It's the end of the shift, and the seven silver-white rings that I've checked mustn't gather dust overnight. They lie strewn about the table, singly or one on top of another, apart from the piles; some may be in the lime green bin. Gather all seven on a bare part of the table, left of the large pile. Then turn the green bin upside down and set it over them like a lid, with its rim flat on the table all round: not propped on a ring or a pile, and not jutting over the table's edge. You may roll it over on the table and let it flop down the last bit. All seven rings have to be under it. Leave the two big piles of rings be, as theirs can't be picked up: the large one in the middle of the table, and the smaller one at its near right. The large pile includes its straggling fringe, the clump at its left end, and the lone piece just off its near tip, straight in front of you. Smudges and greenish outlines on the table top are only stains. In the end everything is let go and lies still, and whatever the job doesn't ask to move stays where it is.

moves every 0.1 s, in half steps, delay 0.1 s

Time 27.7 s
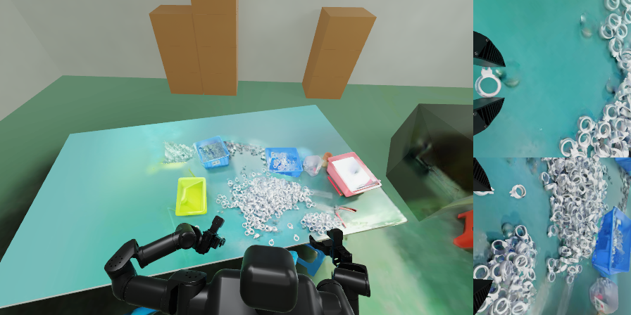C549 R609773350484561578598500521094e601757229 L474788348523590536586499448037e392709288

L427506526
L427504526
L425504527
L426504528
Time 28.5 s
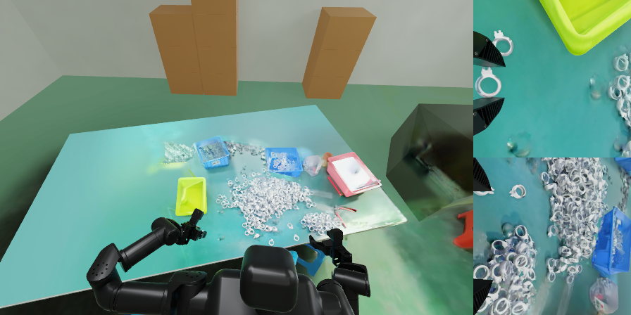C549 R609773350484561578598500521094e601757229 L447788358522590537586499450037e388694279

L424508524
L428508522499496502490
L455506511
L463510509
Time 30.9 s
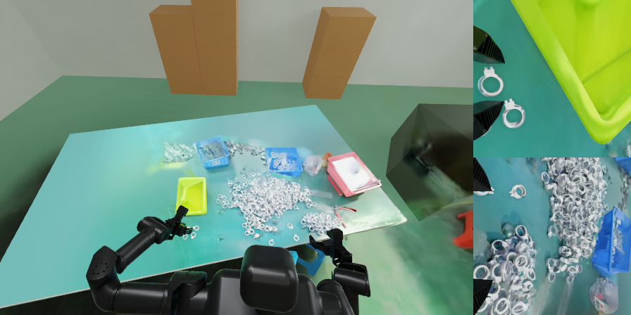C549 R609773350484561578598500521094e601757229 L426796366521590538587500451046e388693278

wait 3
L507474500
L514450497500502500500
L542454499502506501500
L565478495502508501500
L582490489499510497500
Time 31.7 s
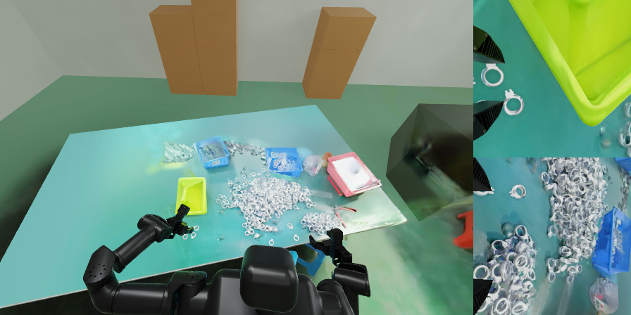C549 R609773350484561578598500521094e601757229 L430790364520591536586501450046e388692278

L576490490501510498500
L575490492503508499500
L579492490501508498500
L579490490501510498505
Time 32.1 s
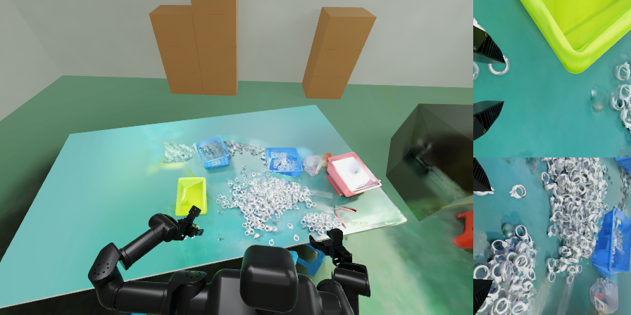C549 R609773350484561578598500521094e601757229 L445790361523591535583500445046e389697282

L576490490501510498505
L576490490501508498500
L576492490501508498500
L577492489501510498500
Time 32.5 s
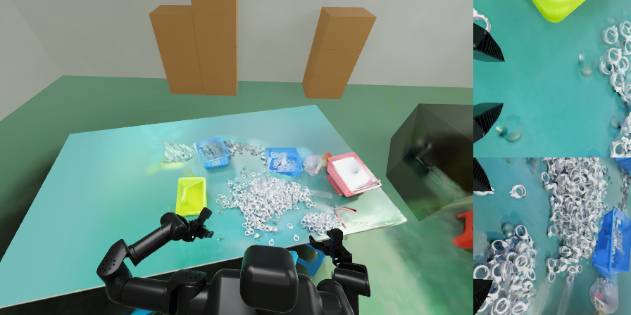C549 R609773350484561578598500521094e601757229 L460789359525591533580500440050e391705287

L574490489503510499500
L576490490503510499500
L577494486501510498500e533560534
L577494486499508497500e537562534
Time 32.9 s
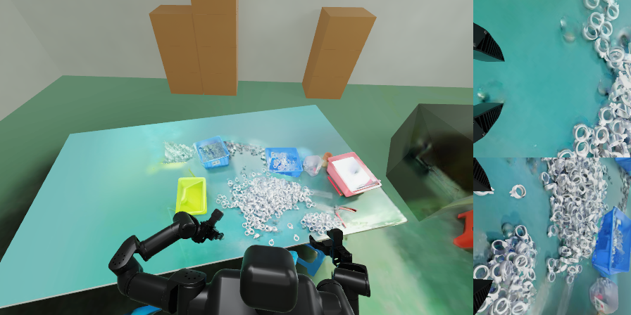C549 R609773350484561578598500521094e601757229 L474788356527591532576501435050e396714294

L575494488499508497505
L572494490500508500505
L573494488500508500500
L573496488500508500500
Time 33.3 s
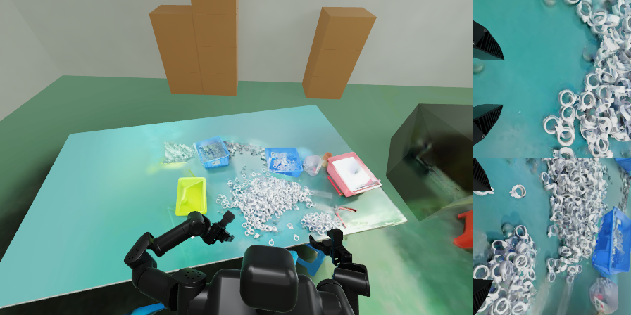C549 R609773350484561578598500521094e601757229 L489788353529591531573500431054e404725301

L573496488500508500500
L573496488500508500500
L573496488501510498500
L573496488501510498500
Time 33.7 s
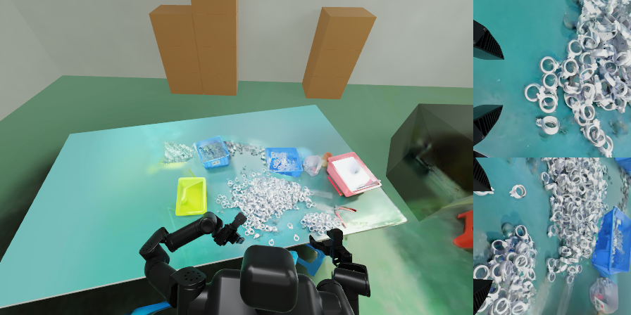C549 R609773350484561578598500521094e601757229 L504787351531591529569500427055e414731309

L571496487500508500500
L571496487500508500500
L573496488500508500500
L573496488500508500500
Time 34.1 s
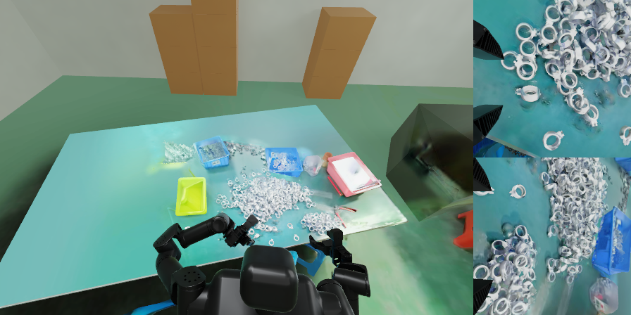C549 R609773350484561578598500521094e601757229 L519787348532591527564500423055e425735316

L573498488500508500500
L570498489500508500500
L564498490500506500500
L542498494
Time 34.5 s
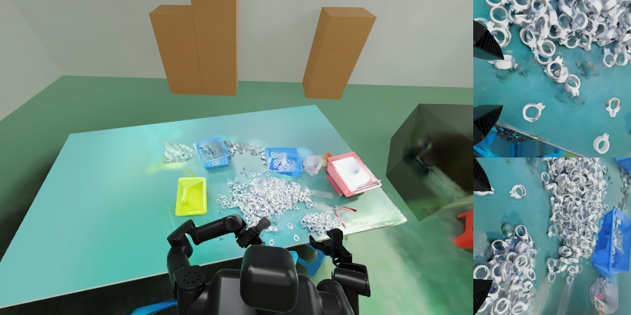C549 R609773350484561578598500521094e601757229 L533786345534591525559500420055e437737322

L534500496500504500500e524484521
L533500498e522480522
L532498499
L526498498500502500500
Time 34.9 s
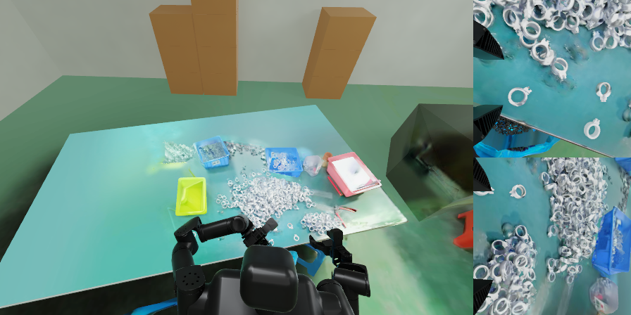C549 R609773350484561578598500521094e601757229 L541787343535591524558500418055e443736325

L520498499
L517498499500502500500
L513500499e508486513
L512498501e506482513
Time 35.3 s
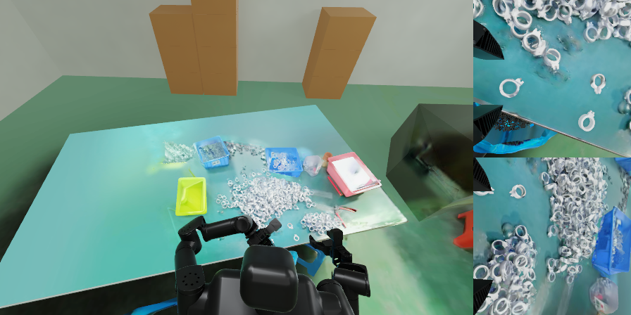C549 R609773350484561578598500521094e601757229 L545787342535591523557499418055e447736327

L509498504502502501500
L512498501
L510498499
L506498502
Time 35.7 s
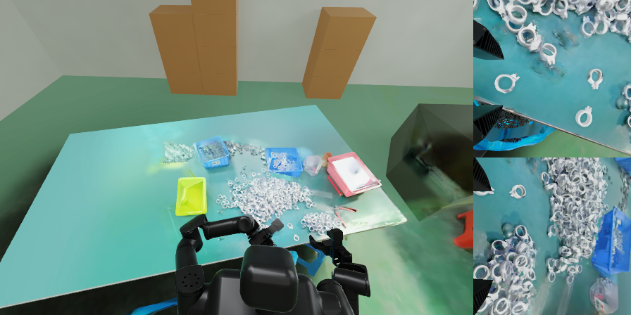C549 R609773350484561578598500521094e601757229 L547787342535591523556499417055e448734328

hold
hold
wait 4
L508522506
L515546510
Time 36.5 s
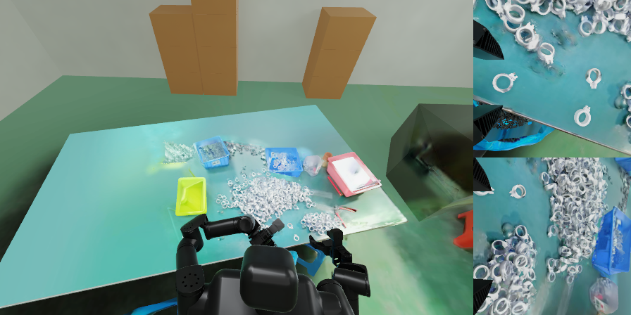C549 R609773350484561578598500521094e601757229 L548787343535590524556500417055e449734328

L516554506
L512546503
L506526502500502500460
L499512497500502500460
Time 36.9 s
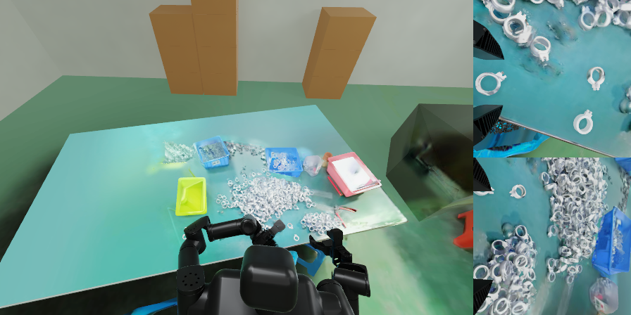C549 R609773350484561578598500521094e601757229 L551795345536590524556500417051e452737327

L499502497500500500460
L499502497499500502472
L499502497499500502473
L498502499500500500473
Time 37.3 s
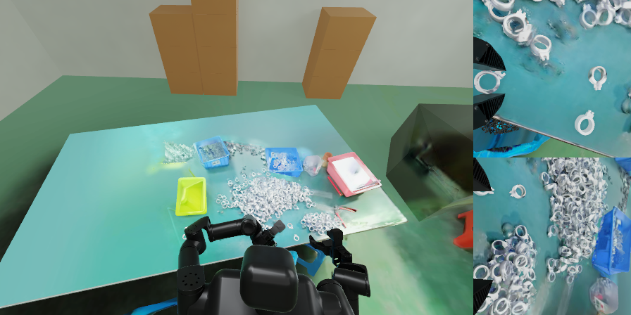C549 R609773350484561578598500521094e601757229 L551796345535591524556500417028e452737327

hold
hold
hold
L498488499
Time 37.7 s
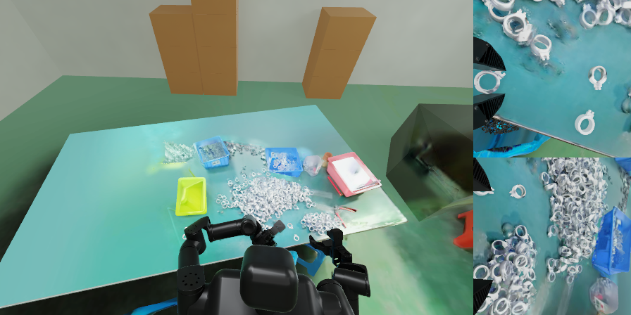C549 R609773350484561578598500521094e601757229 L551796345536590524555500417028e452737327

L498474499
L503452502
L506440506
L506458506
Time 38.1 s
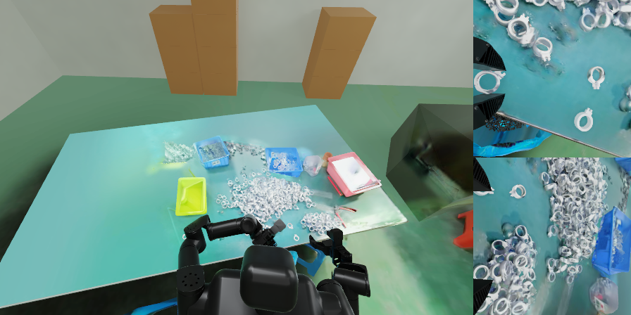C549 R609773350484561578598500521094e601757229 L551791344534591523556500417028e452736328

L504480505
L502494501
L503494502
L503494502
L503494502
L503494502
L502496501
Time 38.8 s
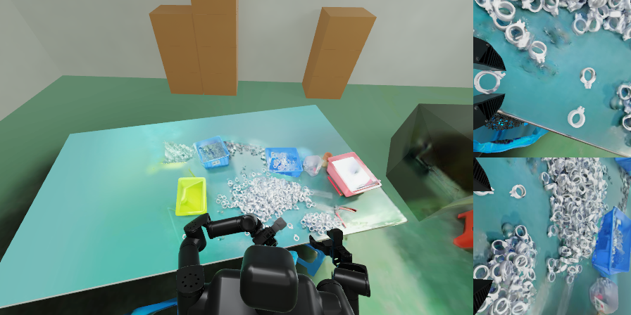C549 R609773350484561578598500521094e601757229 L551787344535591523556500417028e452734329

hold
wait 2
L471494507500494500490
L442486515500486500490
L430486518500482500490
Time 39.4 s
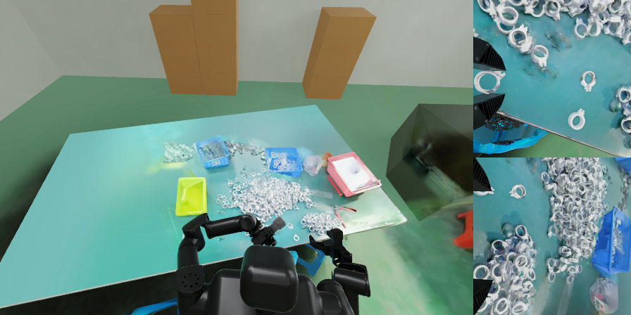C549 R609773350484561578598500521094e601757229 L548786346535591525558500419028e449734329

L432488515500484500490
L431490514500484500490
L432490515500482500490e434478487
L432498515498482499490e434476483
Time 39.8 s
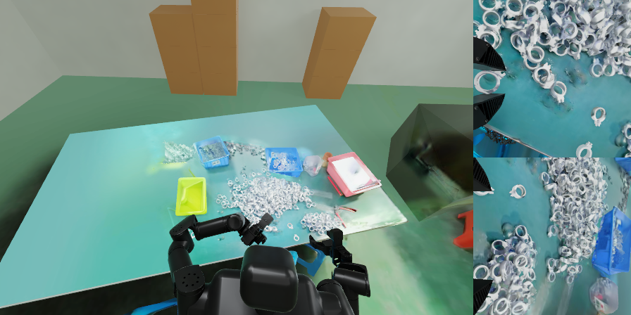C549 R609773350484561578598500521094e601757229 L533783349531590529568500426028e436732325

L428504517500484500490
L430508516500484500490
L431506514500484500490
L430508516500484500490
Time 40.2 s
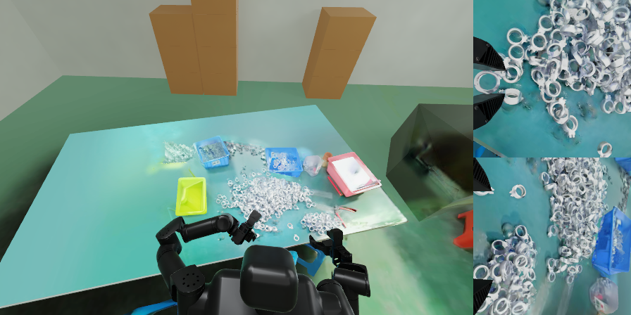C549 R609773350484561578598500521094e601757229 L519784353528590532576500435028e424729320

L428508517500484500490
L430508516500482500490
L428508517500482500490
L430508516499484502490
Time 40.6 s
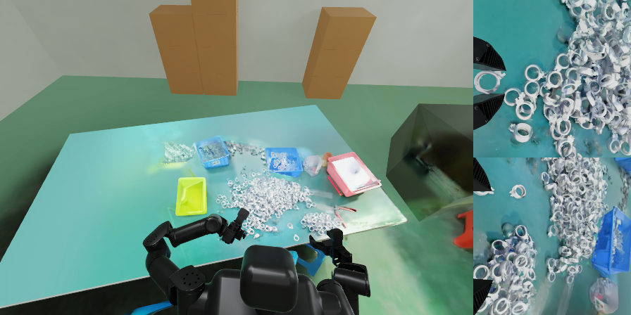C549 R609773350484561578598500521094e601757229 L505785356524590535583500444028e413726313

L428508517499482502490
L430508516500482500490
L430508516500482500490
L430508516500484500490
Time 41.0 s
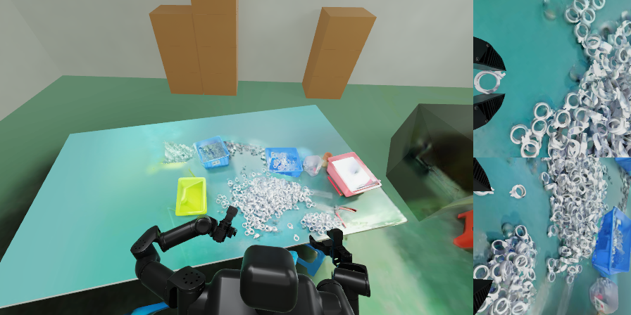C549 R609773350484561578598500521094e601757229 L491786360519591538589500455028e405721306

L428508517500484500490
L427508516500482500490
L427508516500482500490
L424508517499482502490
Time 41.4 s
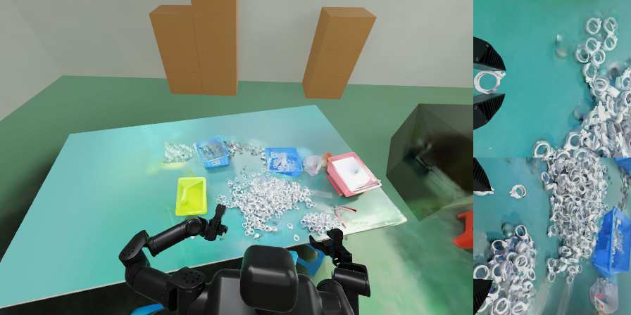C549 R609773350484561578598500521094e601757229 L477787363515590540594500465028e398716299

L426510518499482502490
L426510518500482500490
L428510517500484500490
L437508516499484502490
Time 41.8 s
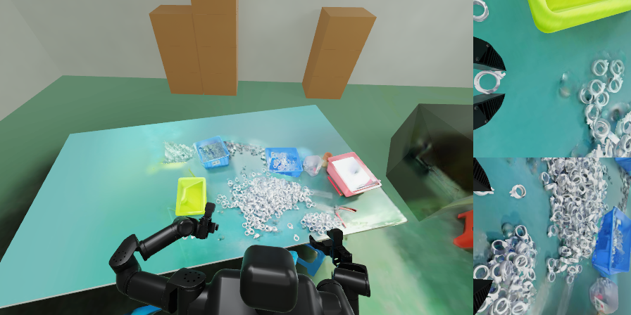C549 R609773350484561578598500521094e601757229 L463788367511591541597499477028e394711293

L452506511499488502490
L467514507500494500490
L475522505
L477524502
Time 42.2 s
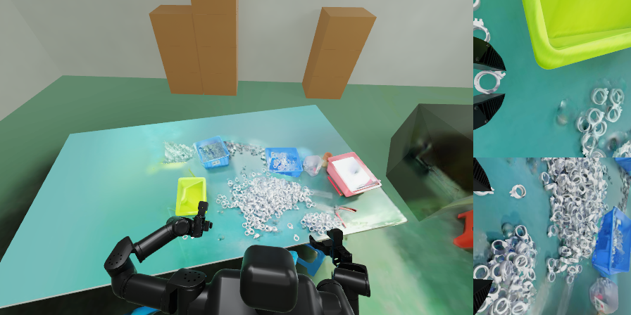C549 R609773350484561578598500521094e601757229 L455790369508590542598500482028e393708290

L481522499499496502490
L483518501
L487516498
L491512499
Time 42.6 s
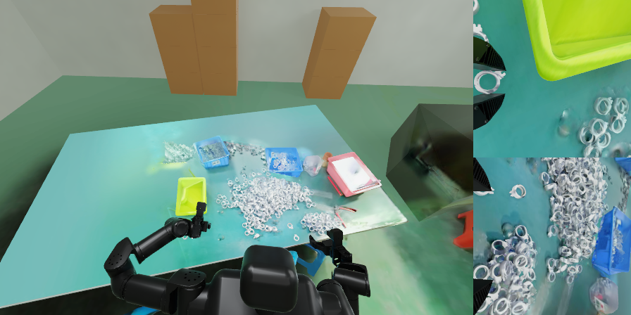C549 R609773350484561578598500521094e601757229 L452793370507590542599500484028e392708290

L494514498
L496516499
L497518498
L497514498
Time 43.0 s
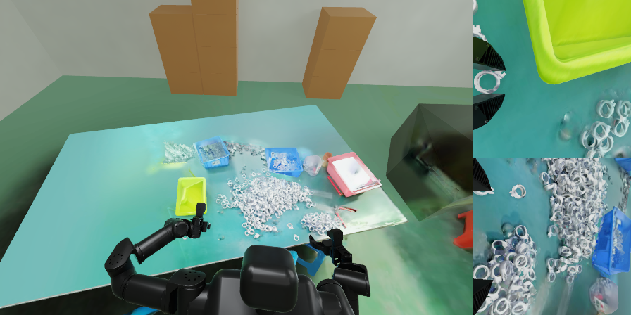C549 R609773350484561578598500521094e601757229 L451794370507590542599500484028e392708290

L498510496498500499514
L497506498500500500509
L494506498499500502508
L497506498
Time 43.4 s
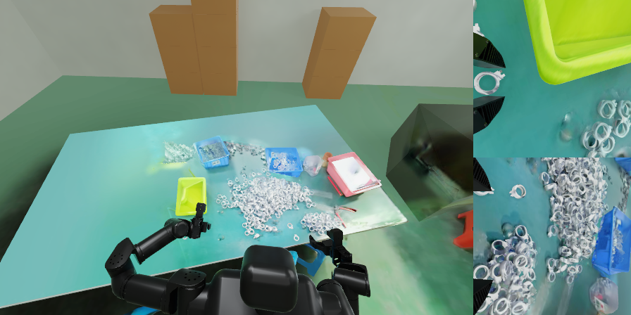C549 R609773350484561578598500521094e601757229 L451795370507590542599500484035e392709290

L498504496
L498502499
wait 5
R523496508496506499500 L507474500
R548492515489510498500 L514448500503504499500
